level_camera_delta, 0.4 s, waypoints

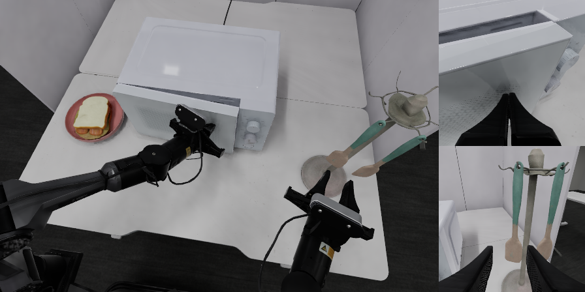R 237 469 142, 49 12 86, 87 -1 -49, 40. L -24 585 335, 50 53 69, 82 -2 -58, 0. Camera 783, 0 90 43, 100 0 0

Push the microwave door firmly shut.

R500500500500500500501 L496498519504491499500
